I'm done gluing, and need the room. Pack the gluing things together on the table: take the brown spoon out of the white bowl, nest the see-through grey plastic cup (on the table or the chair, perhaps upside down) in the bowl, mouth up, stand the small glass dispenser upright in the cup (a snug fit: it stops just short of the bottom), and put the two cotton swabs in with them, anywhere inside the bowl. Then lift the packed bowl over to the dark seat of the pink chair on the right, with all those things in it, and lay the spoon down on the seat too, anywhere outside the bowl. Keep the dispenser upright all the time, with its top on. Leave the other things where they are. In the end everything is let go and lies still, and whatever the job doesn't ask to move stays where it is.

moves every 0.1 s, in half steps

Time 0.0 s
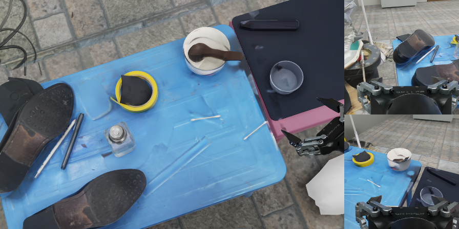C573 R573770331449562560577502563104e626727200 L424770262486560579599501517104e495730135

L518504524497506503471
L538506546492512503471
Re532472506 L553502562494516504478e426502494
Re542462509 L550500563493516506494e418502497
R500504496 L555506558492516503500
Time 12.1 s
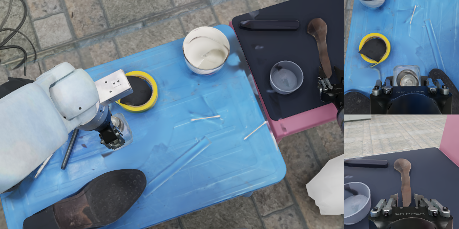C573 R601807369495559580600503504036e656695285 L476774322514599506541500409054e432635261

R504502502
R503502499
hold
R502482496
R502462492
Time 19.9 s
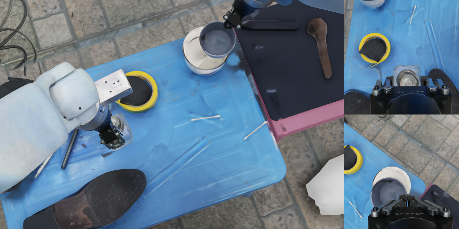C573 R536766382483598510557502582003e587631325 L476774322514599506541500409054e432635261

R481510509501486498498e449498505
R482504509503490499498e447492500
R492506507502492496498
R497510505501494498498
R494508504501494498498
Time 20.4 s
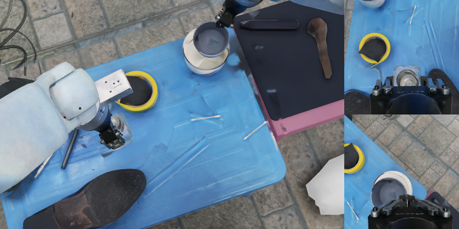C573 R532767383483598510550500587003e579631326 L476774322514599506541500409054e432635261

R492506503500492500498e467498500
R489506504500492500498e463498498
R499508506502494496498
R500506504
hold
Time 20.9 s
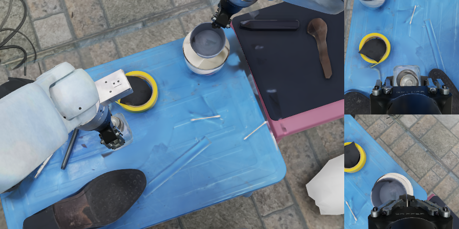C573 R530769384483598509545499589003e573631326 L476774322514599506541500409054e432635261

hold
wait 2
R500524500
R498548499
R499562497
R498560499
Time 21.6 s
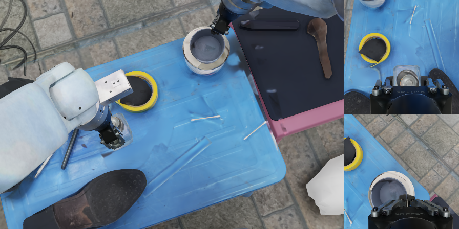C573 R530778384484598509545499589003e571637329 L476774322514599506541500409054e432635261

R499554502
R497548501
R497532501
R497520501
R498508504502500501514
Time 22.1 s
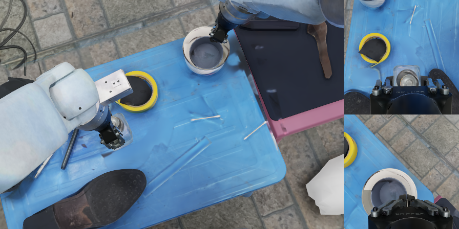C573 R530787384484598509545499589003e570643332 L476774322514599506541500409054e432635261

R497502503500500500509
R497500501500500500506
Re510502502
Re510502502
hold
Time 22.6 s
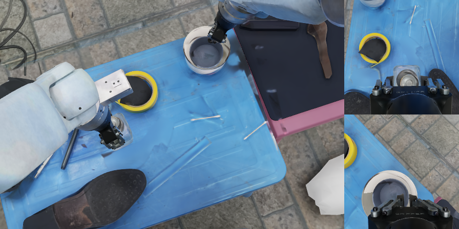C573 R530787384483598509544499590011e570643332 L476774322514599506541500409054e432635261

R508468497
R516436494
R518438480501484498500
R521462459500470496500
R521484446499464493513
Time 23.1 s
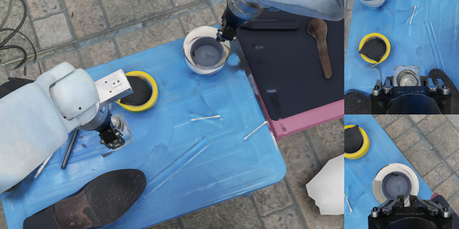C573 R534776380485599508531498595013e573634328 L476774322514599506541500409054e432635261

R515488448500462491513
R516492446500460491509
R518494447502460492500e510480487
R522496438499462493500e519478487
R518496429498462495500
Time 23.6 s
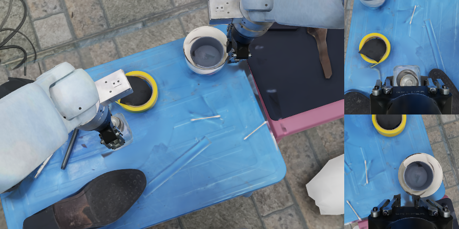C573 R538774368490599504496496600024e574628324 L476774322514599506541500409054e432635261

R511496452500478496500
R514498451500480496500
R521498441501474494500
R520500437500474496500e521484488
R520510437500474496500e525492494
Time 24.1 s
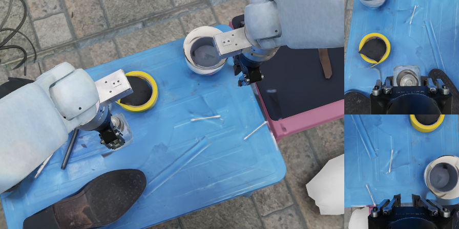C573 R543774355494600503474496596024e574624321 L476774322514599506541500409054e432635261

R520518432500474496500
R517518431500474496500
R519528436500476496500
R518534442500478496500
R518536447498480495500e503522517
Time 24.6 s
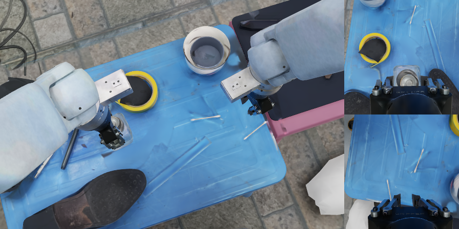C573 R547781341498600503454497589024e573624321 L476774322514599506541500409054e432635261

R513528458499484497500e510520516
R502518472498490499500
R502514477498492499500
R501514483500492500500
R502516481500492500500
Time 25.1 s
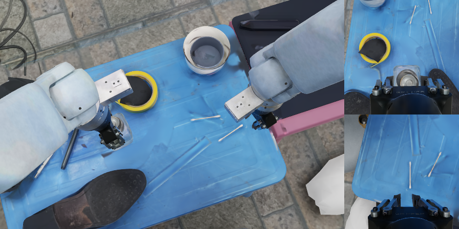C573 R548785335499600502447498585024e573627324 L476774322514599506541500409054e432635261

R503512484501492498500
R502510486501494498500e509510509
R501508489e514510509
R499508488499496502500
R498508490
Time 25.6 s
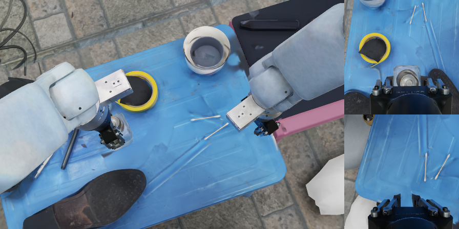C573 R549788333500600502443498582024e573629325 L476774322514599506541500409054e432635261

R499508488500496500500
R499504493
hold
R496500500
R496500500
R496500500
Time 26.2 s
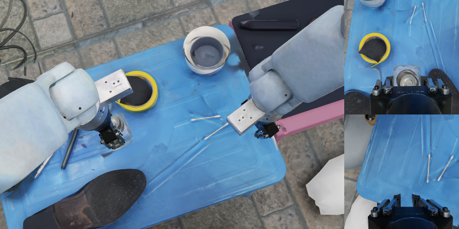C573 R550789332501600502442499582024e573630325 L476774322514599506541500409054e432635262

hold
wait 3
L518506504500510500490
L534512507500518500490
L556516513500524500490
L565516517500524500490
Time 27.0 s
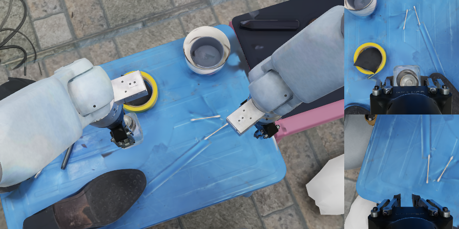C573 R549789332500600502442498582024e573630325 L483776323514599504528500404054e437637266

L560512517500520500490e510536531
L559510516500518500490e501542527
L569508518499516497490
L571508518499516497490
L548530516501516498490
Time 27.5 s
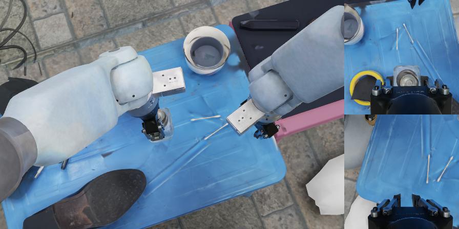C573 R549789332500600502442498582024e573630325 L497778326514599501514499401054e442643274

L527552508500514500490e495564526
L511556501499506502490e478570519
L512544499
L505526503
L501516503
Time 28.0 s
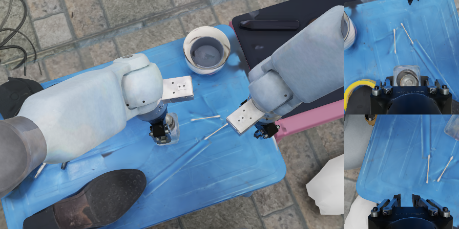C573 R549789332500600502442498582024e573630325 L501789327514599501508499400054e441655278

Re510502502 L499508502501500498517e487518499
Re510502502 L499504502501500498517e488514497
L498502499498500499516
L500502500499500502506
hold
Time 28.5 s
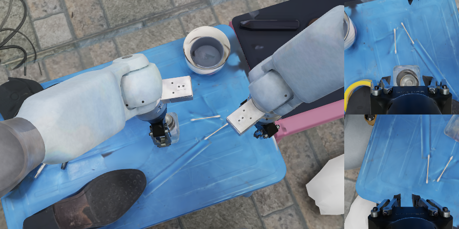C573 R549789332500600502442498582024e574630326 L501790327514599501508500400070e440656278

hold
hold
hold
R480490515497506505540 L495472497
R461480528496514509540 L490442498
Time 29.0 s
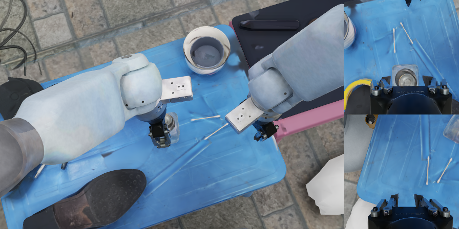C573 R547788332499600500445499583044e575630326 L500787327514599500508499400070e439654277

R445472547499520513540 L484422501e473460468
R443470546499520513521 L482422501e470462464
R446472545499520513509 L482426496
R466482531498512508500e525504503 L489454499
R466484522498512508500e525508503 L471472487
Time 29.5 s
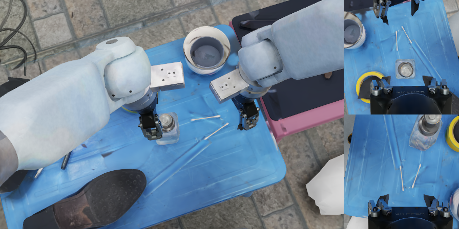C573 R538783340490600498457497590074e580630325 L497772327514599501508500400070e435646271

R452480518498516510500 L453478469
R442476520497520512500 L436472466
R441480508496520514500 L438476463
R443482495496520514500 L438478463
R441484488497518512500 L438480463
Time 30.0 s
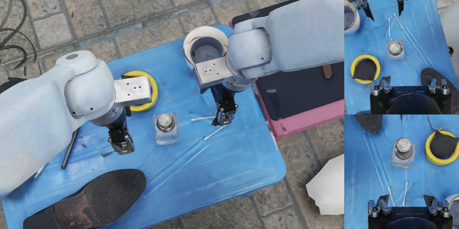C573 R524778341479598497475497597074e584632326 L481766318514599501508500400070e425640258

R464490492499510506500 L461486475
R465492486497510507500e517514506 L463488476
R459492479496514509500e520518509 L458486472e487476461
R455490477496514509500 L451484473e486476458
R465492480497512505500 L461486475
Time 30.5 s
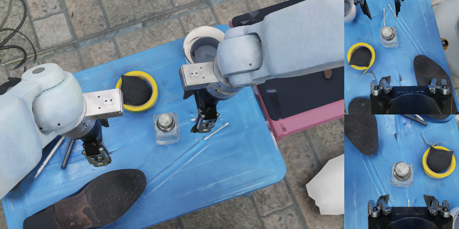C573 R515776336473596497485499599074e586634327 L472763312514599501508500400070e421635249

R476496489500508504500 L473492483
R481496489498504504500 L480494486
R483496490498506504500 L481494489
R484496492500506504500 L483494490
R488498492 L485494491
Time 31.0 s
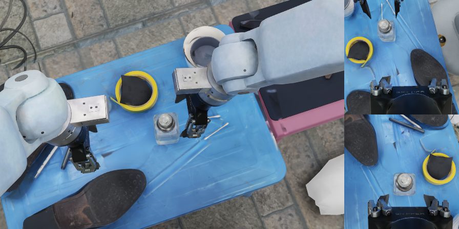C573 R510775333469595498491499600074e586635328 L466761308514599501508500400070e418634244

R489498495499504502500 L488494492
R490498498e507508503 L487496494
R491498496499502502500e507508503 L488496492
R491498496499504502500 L488496492
R492498498 L491496496
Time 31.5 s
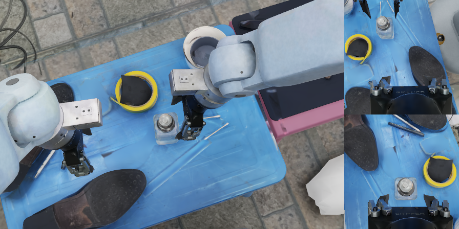C573 R508774332468595498494500600074e587636328 L464760307514599501508500400070e417633241

L495498497
hold
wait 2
R492518503499498502494
R488534503501496503494
R488538503
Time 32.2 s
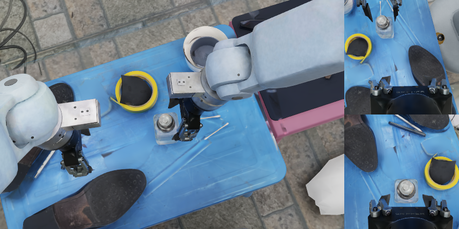C573 R506779332467594497492500600069e584639330 L463760307514599501508500400070e417633241

R486534502
R485532504
R486532502
R492518503500498500460
R497504503500498500460
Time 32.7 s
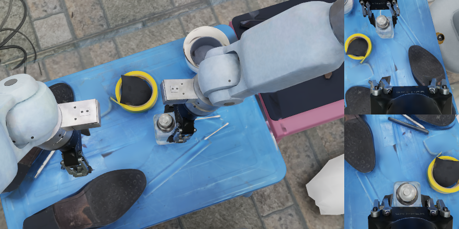C573 R504785332467594497491500600058e579644333 L463760307514599501508500400070e417633241

R498498504500500500460
R499498502500500500460
R498498504500500500460
R498498504500500500460
R498468504
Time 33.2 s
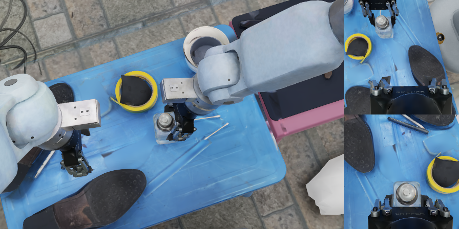C573 R504784332468595497491500600054e580643332 L463760307514599501508500400070e417633241

R499440502
R499410506e551452471
R503396508e559446463
R511420534501496503490
R522454552501492503490
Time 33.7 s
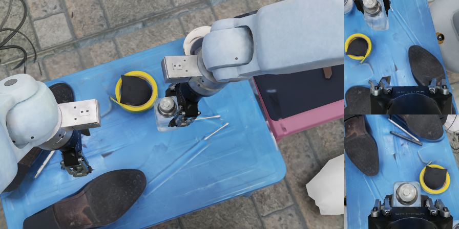C573 R504766334467594496489500599054e589633326 L463760307514599501508500400070e417633241

R534474569
R533480572502498501490
R532486574502496501490
R534490573
R519492549502500501490
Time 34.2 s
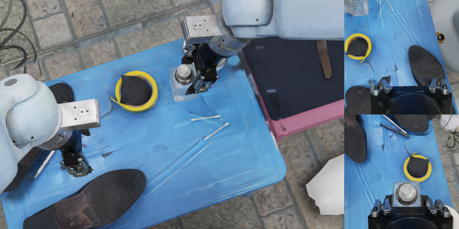C573 R513762352468594495485500599054e595632325 L463760307514599501508500400070e417633241

R520498547
R528502555500496500490
R538504575
R521502549
R521506545500500500490
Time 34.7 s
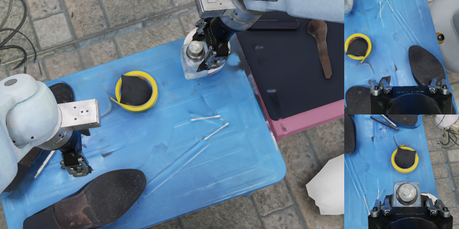C573 R519762363468594494482500598054e595635326 L463760307514599501508500400070e417633241

R524510544e508524510
R529510555502500501490e510526511
R519506544
R513504530
R513506524500500500490
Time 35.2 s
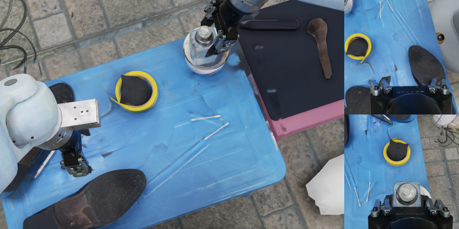C573 R524764373467594494481500598054e596639328 L463760307514599501508500400070e417633241

R512506521
R512506521
R509504518
R509504513500498500490
R509504513
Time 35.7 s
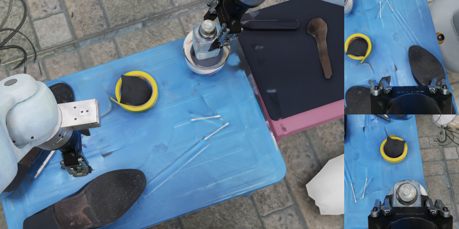C573 R526765377467594494480500598054e596640329 L463760307514599501508500400070e417633241

R508504512
R508504512
R507504510
R504502506
hold
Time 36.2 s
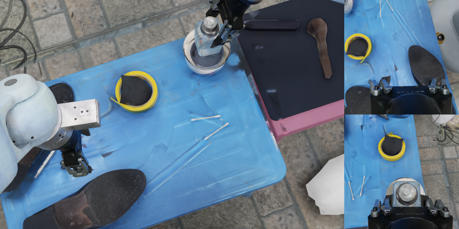C573 R527765379467594494480500598054e595642330 L463760307514599501508500400070e417633241

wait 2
R500524500
R500548500499500497490
R501562498
R497560503
R497546503
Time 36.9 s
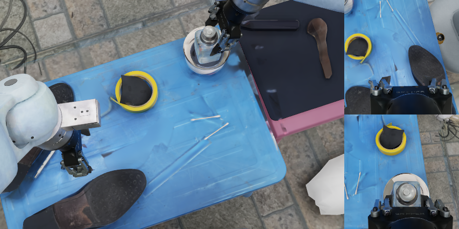C573 R527776379468595493480500598054e592647333 L463760307514599501508500400070e417633241

R497534501
R497520503e504518506
R497518503e505516504
R497508503502502501514
R498502504502500501512
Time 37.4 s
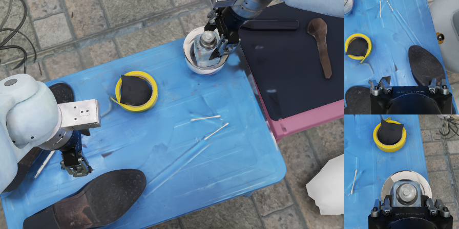C573 R527782379469595494480500598058e591651334 L463760307514599501508500400070e417633241

R498498499499500502510
hold
hold
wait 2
R510470502
R522438506
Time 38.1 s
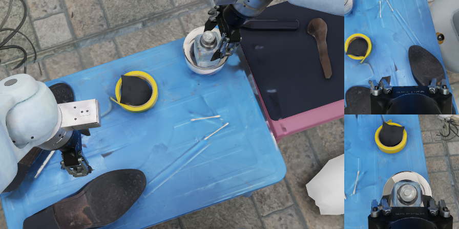C573 R528778379468594493480501598064e594649333 L463760307514599501508500400070e417633241

R530406512
R532394508501496503500
R524408476498490510500
R518430442493484515500e579484462
R518470418492484512460e574500468
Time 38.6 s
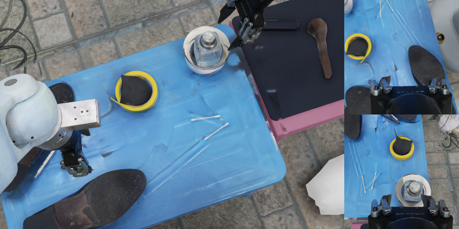C573 R534758374462592488473501596059e608641325 L463760307514599501508500400070e417633241

R509490423494488513460
R511500419495488511471
R512502446497492505490
R508516449497492507500
R509528442495488511500
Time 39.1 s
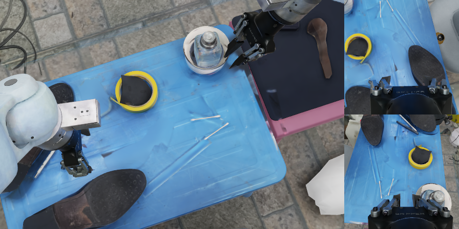C573 R536759359455588481464502593025e619643320 L463760307514599501508500400070e417633241

R517540431493488510500
R510526454495492506500
R507538466495492506500e515532507
R504556471496490509500e506544516
R508572468494490508500
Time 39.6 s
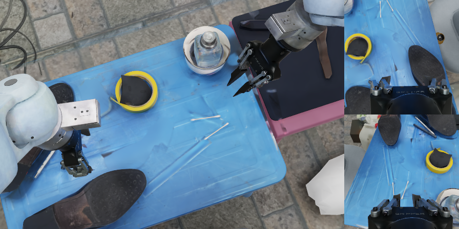C573 R538768349451583474456502590025e623650320 L463760307514599501508500400070e417633241

R507548481497494505500
R507548485497494505500
R503554484497492507500
R509560480496492505500
R504546486497494505500
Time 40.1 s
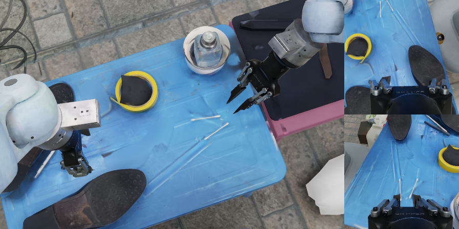C573 R539782344448579468450503587025e620658325 L463760307514599501508500400070e417633241

R503532493
R503526495499496502500
R501522494498494504500
R503522495e497522505
R503520497501498503500e504518502
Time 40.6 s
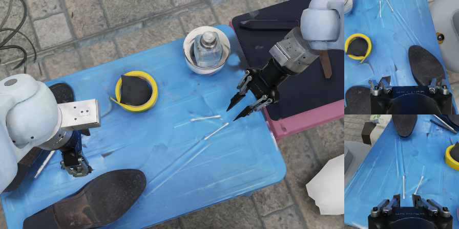C573 R539789341447577464447502585025e618663328 L463760307514599501508500400070e417633241

R501514498
R503514499
R501512498500498500500
R502512496499496502500
R501510498
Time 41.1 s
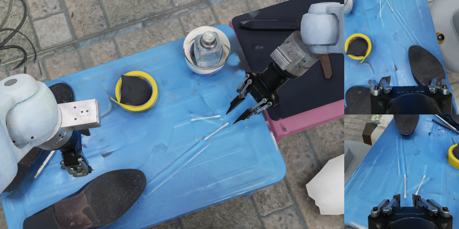C573 R539792340446575463446502584025e617665329 L463760307514599501508500400070e417633241

R502508501
Re505508498
Re508506497
hold
hold
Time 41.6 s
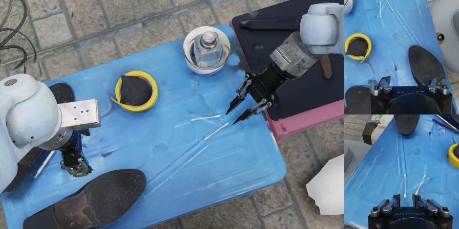C573 R539793340446575463445501584025e617667329 L463760307514599501508500400070e417633241

hold
R493514492500502500487
R482528483500504500487
R480528477498502499491
R484518482
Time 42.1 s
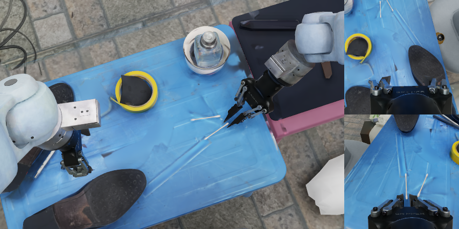C573 R537797338445576464447502585013e616669330 L463760307514599501508500400070e417633241

R488510492
R491506496
R495504497500500500488
R496504498500500500488
R498504499500500500494
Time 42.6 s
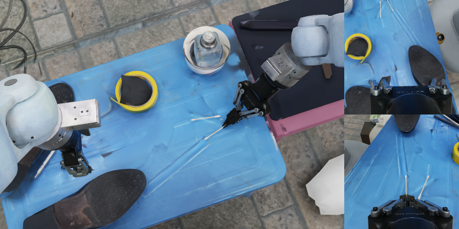C573 R536798337445575464447502584002e615669330 L463760307514599501508500400070e417633241

hold
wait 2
R500472500
R500442500
R493418525507504494499e540458470
R488414545513506486499e530452472
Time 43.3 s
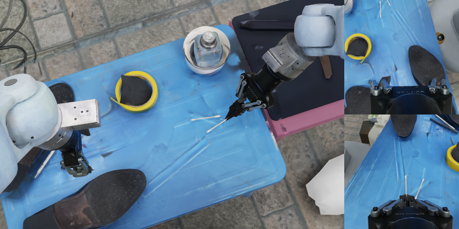C573 R537788341449579467449502586002e619663327 L463760307514599501508500400070e417633241

R480424561517506482499
R481442564520506476499
R485458552522506472499
R487466542523506473499
R490472535523508475499
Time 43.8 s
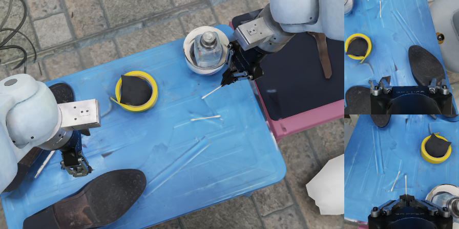C573 R534775355467594487455497589002e614650326 L463760307514599501508500400070e417633241

R493474534521508474499
R490474531520508472499
R488476530522506472499
R489476528523506473499e440466505
R493480525522508472499e432464504
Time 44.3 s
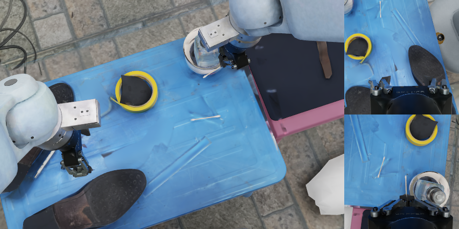C573 R532768364493599508462490592002e599640327 L463760307514599501508500400070e417633241

R489480524521508474499
R492480527522506472499
R493482521517506477499e408460490
R492486518514504484499e410460485
R503490517509502491499
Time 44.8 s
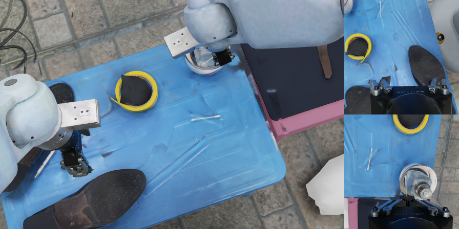C573 R530764367512597522464483592002e580632326 L463760307514599501508500400070e417633241

R503496508
hold
hold
hold
R495518502
R488536508
